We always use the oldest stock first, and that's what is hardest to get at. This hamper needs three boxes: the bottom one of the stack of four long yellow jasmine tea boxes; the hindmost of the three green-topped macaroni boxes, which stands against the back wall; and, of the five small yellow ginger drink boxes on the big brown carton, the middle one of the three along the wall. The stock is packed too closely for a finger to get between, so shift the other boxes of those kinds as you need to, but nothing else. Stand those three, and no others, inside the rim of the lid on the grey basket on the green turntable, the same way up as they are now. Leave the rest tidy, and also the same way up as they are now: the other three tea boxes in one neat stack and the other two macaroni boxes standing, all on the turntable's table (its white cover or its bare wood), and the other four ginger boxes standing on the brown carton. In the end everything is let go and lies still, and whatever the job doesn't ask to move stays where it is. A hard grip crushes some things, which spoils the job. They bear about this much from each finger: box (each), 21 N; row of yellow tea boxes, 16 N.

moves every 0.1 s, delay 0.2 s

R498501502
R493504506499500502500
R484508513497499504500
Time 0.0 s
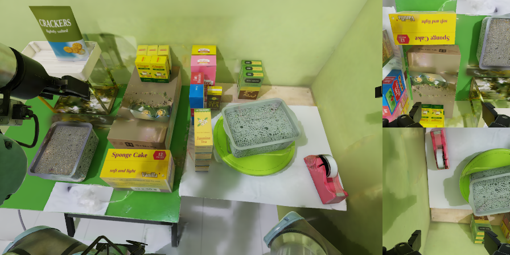C558 R608587320505587550400502505088 L425593329502589545400500505087

R473514521495498506500
R460520529492498507500
R446525536490498508500
R430532541488497507500
R414539544486497507500
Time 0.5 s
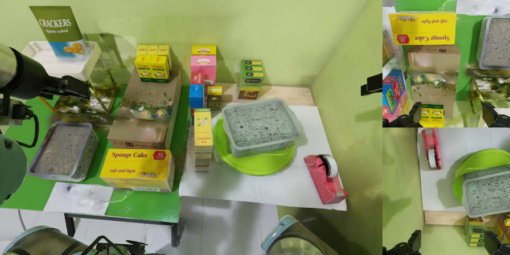C558 R602590325500589546400498504088 L425593329502589545400500505087

R399545543485497505500
R384550539485497503500
R407539528489498502500
R398542522489498500500
R390545514490498498500
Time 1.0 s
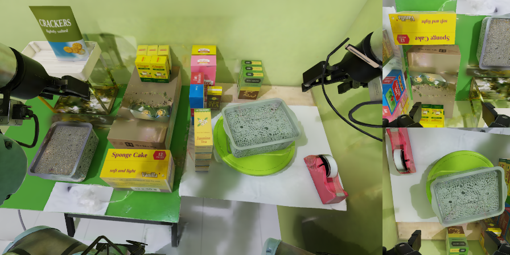C558 R572604338492595531400491501088 L425593329502589545400500505087

R377550507490498496500
R400540502493498497500
R396542495494498496500
R397542487495498495500
R395544481496498495500
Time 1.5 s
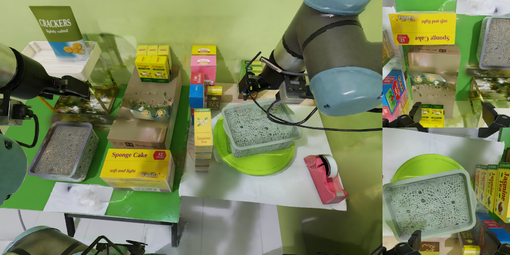C558 R544616341493597522400493500088 L425593329502589545400500505087

R400542476497499494500
R414537476498499495500
R435527480499499496500
R457518486
R475510492
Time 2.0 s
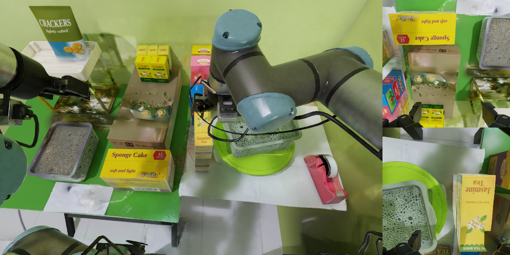C558 R515628336498598517400498499088 L425593329502589545400500505087

R487504496
R494501499
R497500500
hold
hold
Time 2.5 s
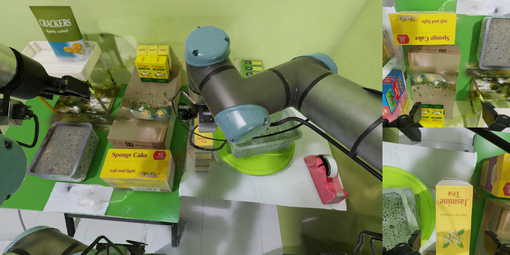C558 R506632333500599517400500498088 L425593329502589545400500505087

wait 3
R499504500
R498509499
R498513499
R498517498
R499519498
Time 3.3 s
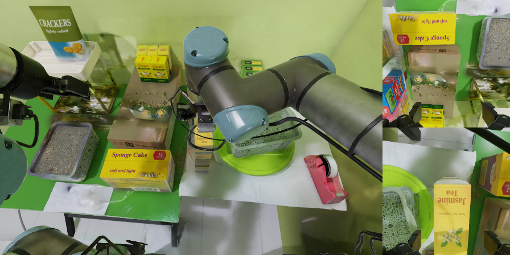C558 R506632333500598518400500498088 L425593329502589545400500505087

R499519498
R500520499
R500520499
R500517499
R500514498
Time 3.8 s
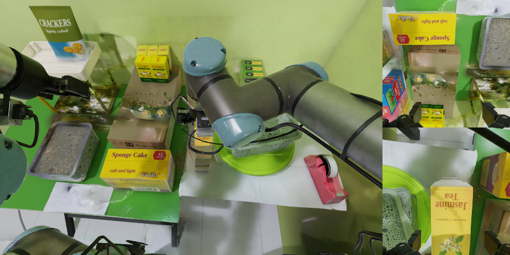C558 R505637333500598518400500498088 L425593329502589545400500505087

R500510498
R500508498
R500506498500501500461
R500504499500501500461
R500503499500501500461
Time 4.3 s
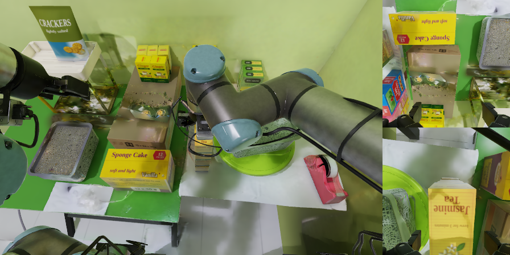C558 R505641333500598518400500498088 L425593329502589545400500505087

R500502499
R500502499499500500467
R500501499499500500484
hold
hold
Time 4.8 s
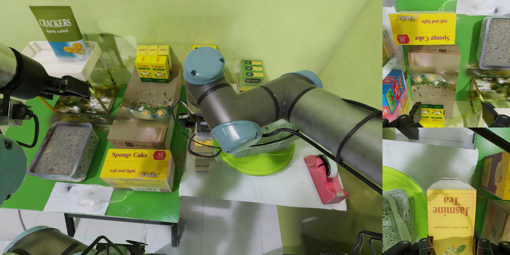C558 R505641333500598518400500499049 L425593329502589545400500505087

hold
hold
hold
hold
hold
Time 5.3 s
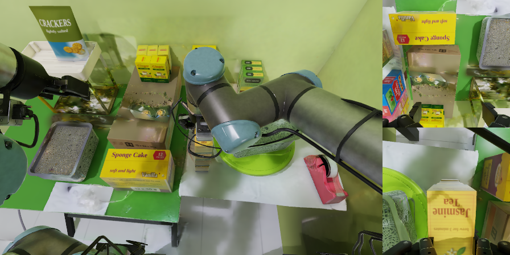C558 R505642332500599517400500499048 L425593329502589545400500505087

R500494500
R500488500
R500483500
R500482500
R500484494501494500500
R499487488501489500500
R499489483500483500500
R498491478500481500500
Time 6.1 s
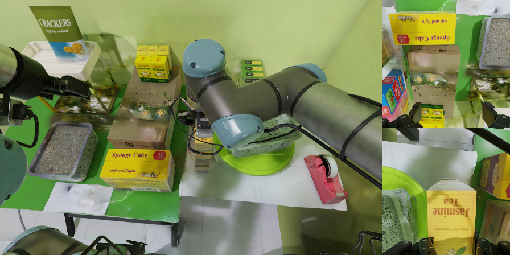C558 R505637332500599517400500498048 L425593329502589545400500505087

R497493476500480500500
R497494475500480500500
R497495477500482500500
R496495476500483500500
R496496476500484500500
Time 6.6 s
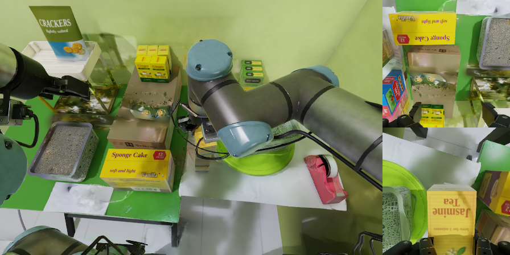C558 R505634327496598517402500479048 L425593329502589545400500505087

R495496475500484500500
R495496475500484500500
R496497478500486500500
R496499477500487500500
R496500477500487500500
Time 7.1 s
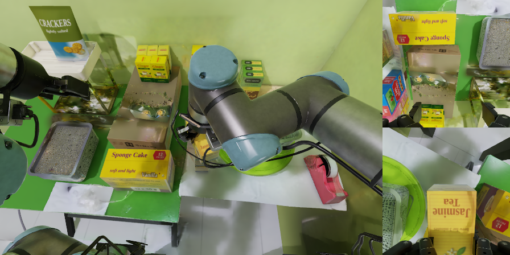C558 R503633320493598516407500463048 L425593329502589545400500505087

R495501475500487500500
R495501475500487500500
R495501474500487499500
R496501479500489499500
R497504479500489499500
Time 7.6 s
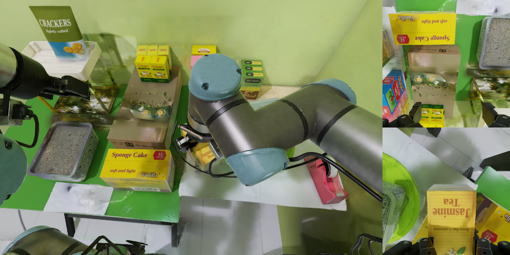C558 R502632314491598515413500450048 L425593329502589545400500505087

R497507479500489500500
R498509478499488500500
R498510477500488500500
R498511477500487500500
R498509481500489500500
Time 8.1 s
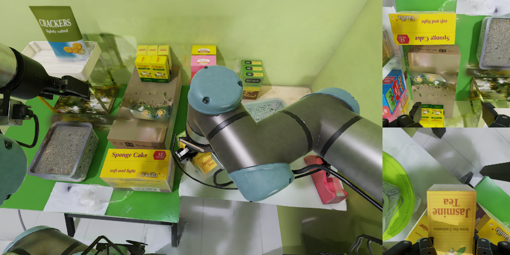C558 R501634307490598514421500439048 L425593329502589545400500505087

R499512483500489500500
R501515485500489500500
R502518486500489500500
R503520486500489500500
R504521486500488500500
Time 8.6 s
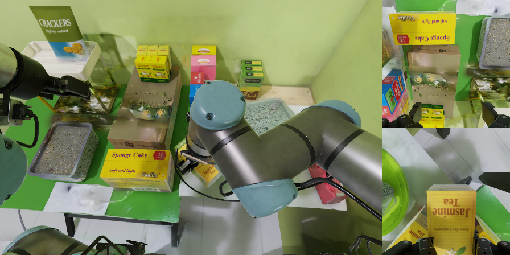C558 R501637302488598513427500431048 L425593329502589545400500505087

R504520487500489500500
R505521489500489500500
R506521491500489500500
R507522493500490500500
R508523494500490500500
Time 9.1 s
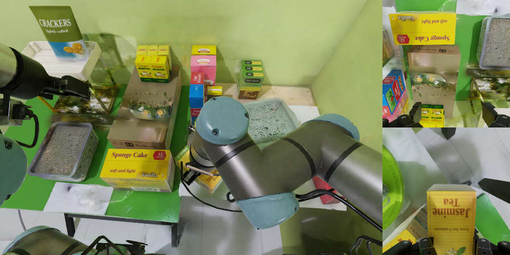C558 R502642299487598511436500423048 L425593329502589545400500505087

R508524495500490500500
R508524495500489500500
R507522496500490500500
R508522497500490500500
R508522498500491500500
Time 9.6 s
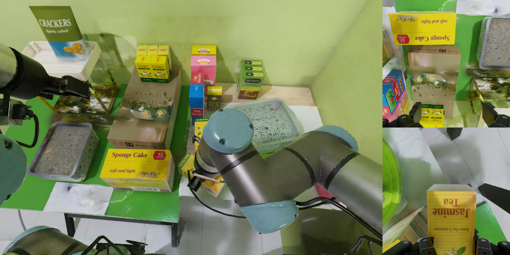C558 R504649297486598510445500417048 L425593329502589545400500505087

R509523499500491500500
R510524499500491500500
R510524499500490500500
R510524500500490500500
R510524500500490500500
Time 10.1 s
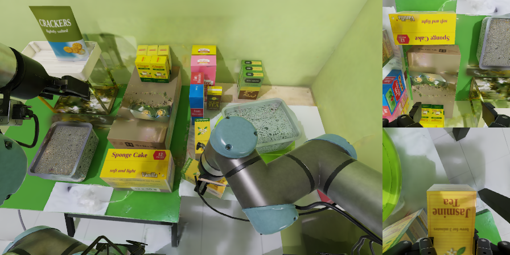C558 R506655297485598508453500411048 L425593329502589545400500505087

R508520500500492500500
R508520500499493500500
R508520500499493500500
R509521501499492500500
R510522501500491500500
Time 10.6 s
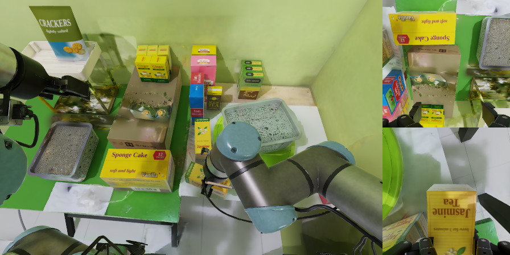C558 R509662297484598507462500407048 L425593329502589545400500505087

R511523502500491500500
R511523502500491500500
R511523502500491500500
R509520501500492500500
R509519501500492500500
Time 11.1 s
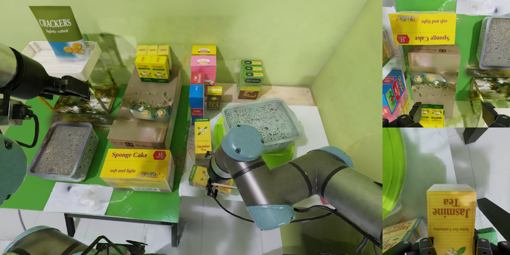C558 R512668298483598505470500404048 L425593329502589545400500505087

R508518501500493500500
R508517502500493500500
R507516502500494500500
R507514501500495500500
R506513501500495500500
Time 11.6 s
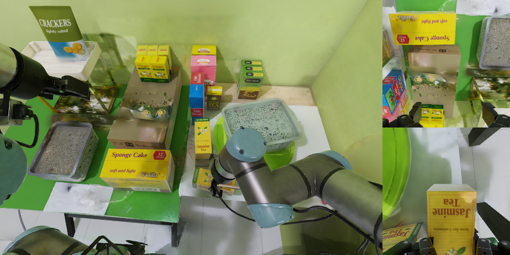C558 R514673299483598504478500402048 L425593329502589545400500505087

R506512501500496500500
R505511501500496500500
R505510500500496500500
R504509500499497500500
R504509500499497500500
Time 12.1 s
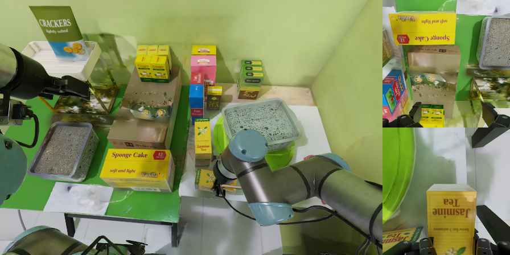C558 R516677300483598503483500401048 L425593329502589545400500505087

R503508500
R503507500500498500500
R503507500500498500500
R503506499
R503506499500498500500
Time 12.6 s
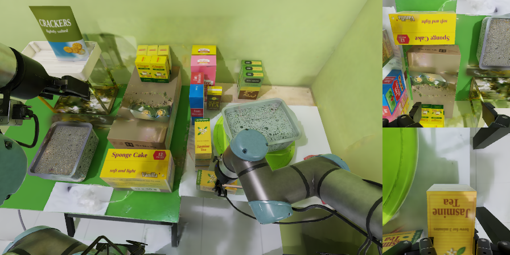C558 R517679300482598502486500401048 L425593329502589545400500505087

R502505499
R502505499
R502505499500498500500
R502505499
R502505499
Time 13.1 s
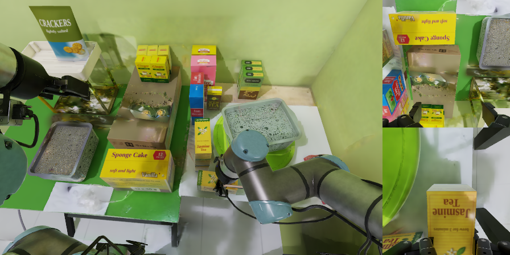C558 R518680301482598502488500401048 L425593329502589545400500505087

R502505499500498500500
R502505499
R502505499
R502504499
R502503499
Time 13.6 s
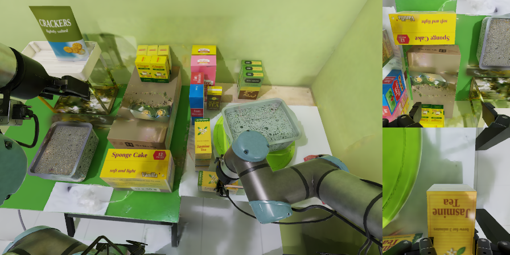C558 R518681301482598502490500401048 L425593329502589545400500505087

R501503499
R501502499
R500502499
hold
hold
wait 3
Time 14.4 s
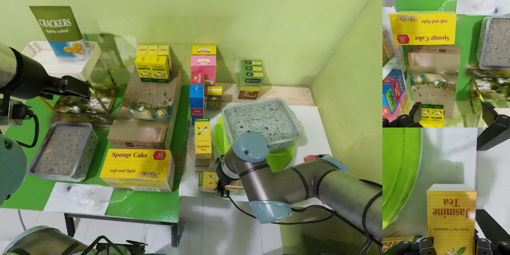C558 R519682301482598502490500400048 L425593329502589545400500505087

hold
R500503500500499500500
R500507500
R501510500
R501513499
R501512500
R500510500
R500507500
R500505500
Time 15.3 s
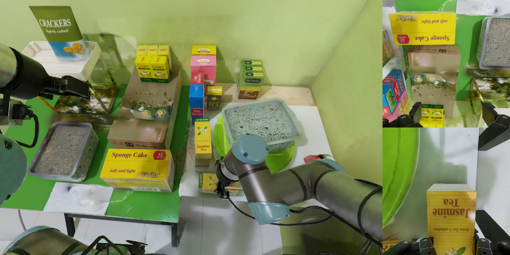C558 R519685300482598502491500400048 L425593329502589545400500505087

R500504500500500500522
R500503500500500500522
R500502500500500500522
R500501500500500500522
R500495500500500500515
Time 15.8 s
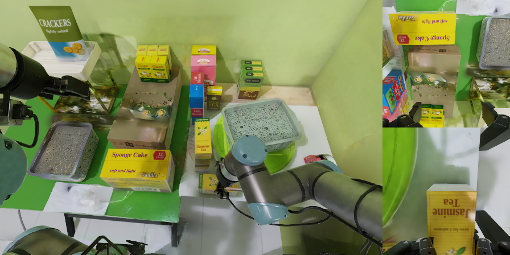C558 R519687300482598502491500400052 L425593329502589545400500505087

R501489500
R501483500
R500477501
R500475502
R500474502
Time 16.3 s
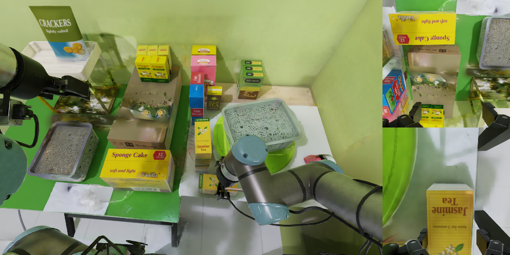C558 R519685300482598501491500400070 L425593329502589545400500505087

R500477502
R499478503500503500500
R498478505500507500500
R497477506500510499500
R497476507500512499500
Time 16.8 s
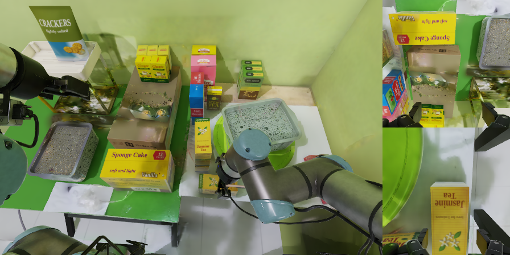C558 R519678300482598501490500401071 L425593329502589545400500505087

R496475508500513499500
R496475509500514500500
R496475509500514500500
R496475509500515500500
R496475510500515500500
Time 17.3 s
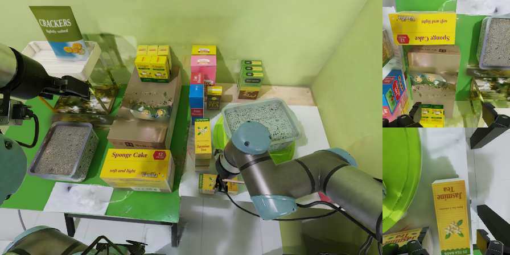C558 R518672302483599503478499402071 L425593329502589545400500505087

R496477509500514500500
R496477510500514500500
R495477510500514500500
R495477511500515499500
R495477511500515499500
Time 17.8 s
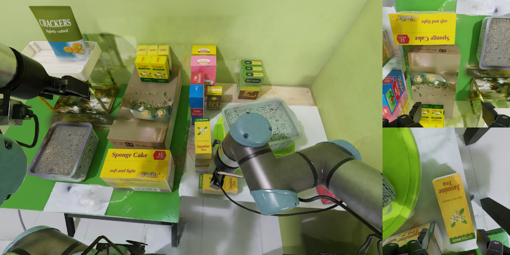C558 R517665305484599505464499407071 L425593329502589545400500505087

R496480510500513499500
R496480511500514500500
R495480511500514500500
R495480513500516500500
R494479513500516500500
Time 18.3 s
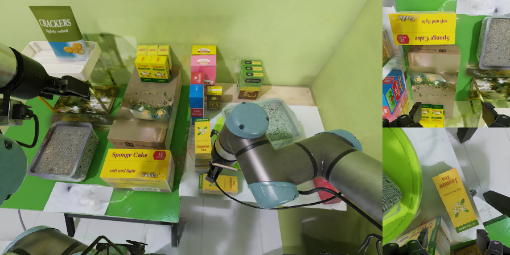C558 R515659308486599507450499413071 L425593329502589545400500505087

R494480515500517500500
R494481516500518499500
R494481517500519499500
R494483515500517499500
R494485516500518500500
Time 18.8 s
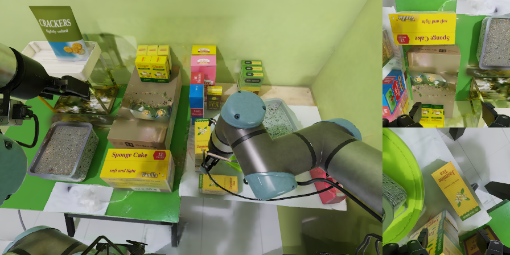C558 R513653312487599510435499424071 L425593329502589545400500505087

R493486517500519500500
R493487519500520500500
R494489517500517500500
R494490518500517500500
R494492519500518499500
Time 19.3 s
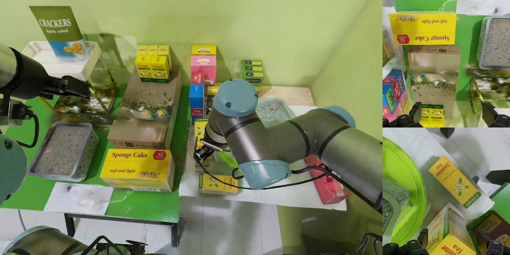C558 R511650316489599512422499437071 L425593329502589545400500505087

R493493519499518499500
R494494517499516499500
R494495516500516500500
R495496516500515500500
R495497515500515500500
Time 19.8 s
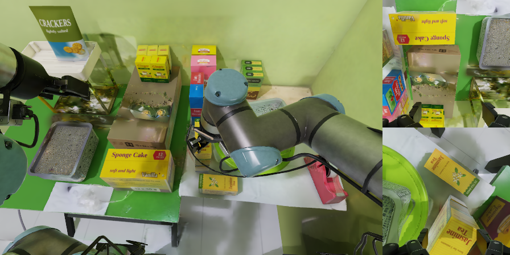C558 R509648322492599513412499452071 L425593329502589545400500505087

R495498515500515500500
R496498513500513500500
R496499512500513500500
R497499511500512499500
R497499511500511499500
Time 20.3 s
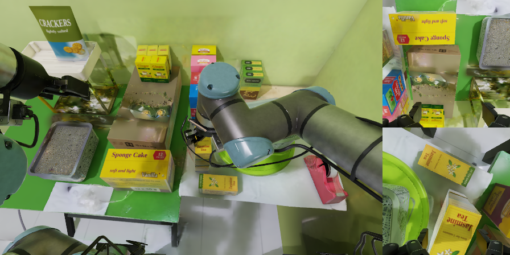C558 R508647326494599514406499466071 L425593329502589545400500505087

R497499510500510499500
R498499509500510500500
R498499508500509500500
R498499507500508500500
R498499506500507500500
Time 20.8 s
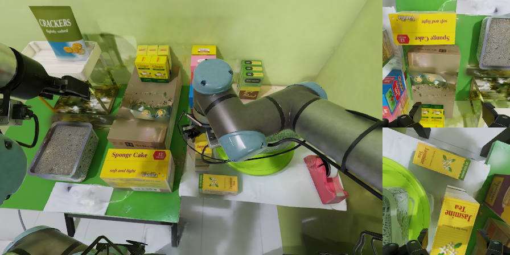C558 R507647329496599514403500477071 L425593329502589545400500505087

R498499506500507500500
R499499506500506500500
R499499505500506500500
R499499505500506500500
R499499505500506500500
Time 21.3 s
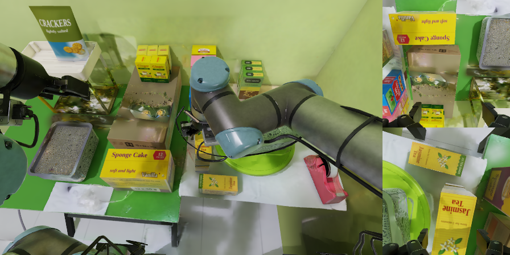C558 R506647331497599514401500485071 L425593329502589545400500505087

R499499505500506500500
R499498505500506499500
R499498505500506499500
R499498504500507499500
R499499504500507500500
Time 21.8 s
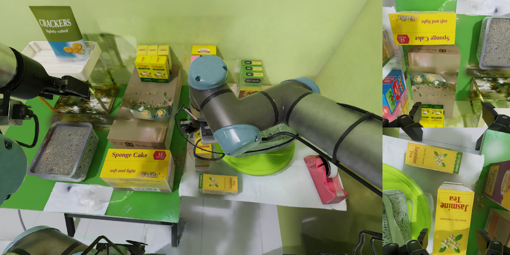C558 R506647332498599514400500491071 L425593329502589545400500505087

R499499504500507500500
R499499504500505500500
R499499503500503500500
R499498502
R500498501
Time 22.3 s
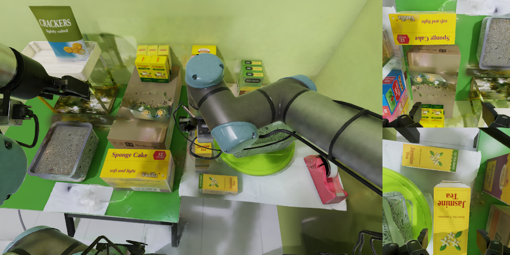C558 R506647333500599514400500498071 L425593329502589545400500505087

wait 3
R500503501
R500508501
R500513501
R500517500
R500520499
R500520499
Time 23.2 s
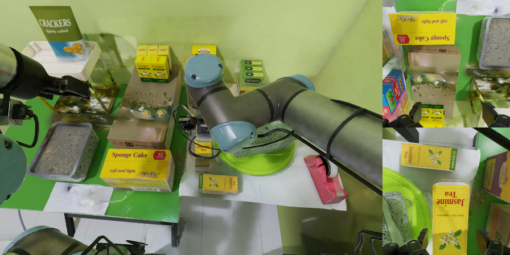C558 R505649333500599514400500499071 L425593329502589545400500505087

R500521499
R500521499500501500500
R500518499
R500515499
R500511499
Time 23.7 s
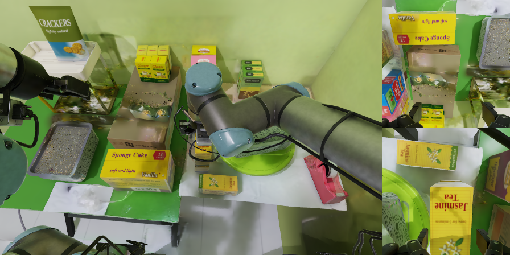C558 R505654333500599514400500499071 L425593329502589545400500505087

R500508499
R500505499499500500480
R500504499499500500480
R500502499499500500480
hold
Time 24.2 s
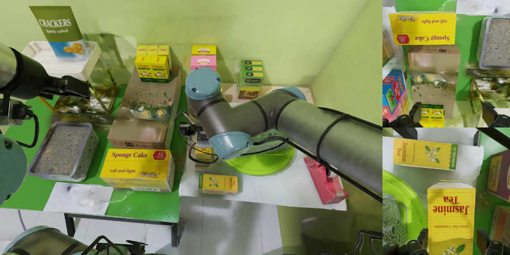C558 R505656333500599514400500500071 L425593329502589545400500505087

R500501499500500500486
hold
hold
hold
hold
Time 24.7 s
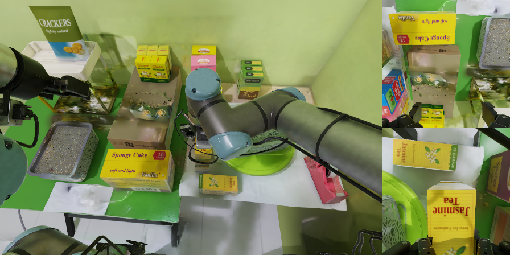C558 R505657333500599514400500500051 L425593329502589545400500505087

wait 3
R500492501
R500487501
R500481500
R500481501
R501483495500491500500
R503486490500483500500
R504488485500476500500
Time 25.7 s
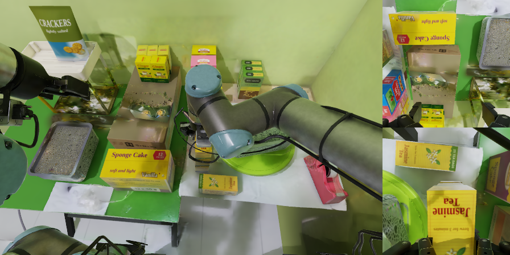C558 R505654333500599514400500499050 L425593329502589545400500505087

R505491481500472500500
R505494483500476500500
R505495482500476500500
R505495481500476500500
R504496482500478500500
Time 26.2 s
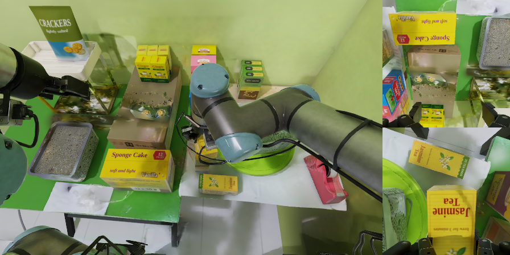C558 R506650329497599514403500477050 L425593329502589545400500505087

R505496480500478500500
R505496479499478500500
R505497478499478500500
R506497477499478500500
R506498476500478500500
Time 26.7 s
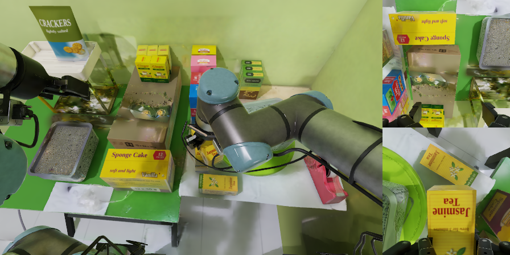C558 R508649323494599513411500455050 L425593329502589545400500505087

R506499476500479500500
R505499479500482500500
R505500479500483500500
R505501479500484500500
R506502477500483500500
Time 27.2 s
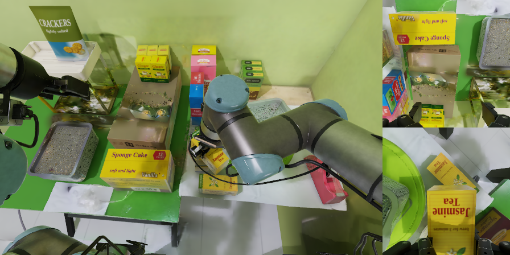C558 R510648316491599511424500435050 L425593329502589545400500505087

R506503477500483500500
R505502482499487500500
R505504482499487500500
R505505482499487500500
R506506480500486500500
